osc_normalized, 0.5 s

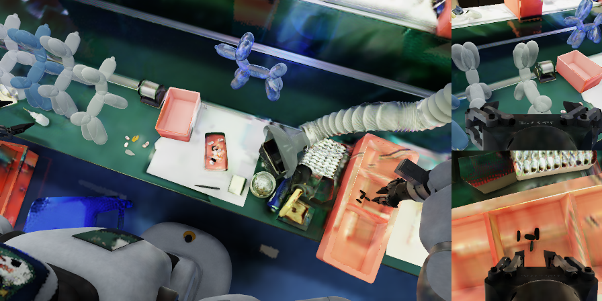R 450 -617 73, 3 9 -100, 94 -34 0, 30. L 296 463 275, 75 -29 -60, -37 -93 -2, 102. Camera 144 -198 966, 31 11 -94, 33 -95 0

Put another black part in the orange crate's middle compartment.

[-0.026, 0.204, 0.385, 0.014, 0.003, 0.014, 0.55, 0.000, 0.000, 0.000, 0.000, 0.000, 0.000, -1.00]
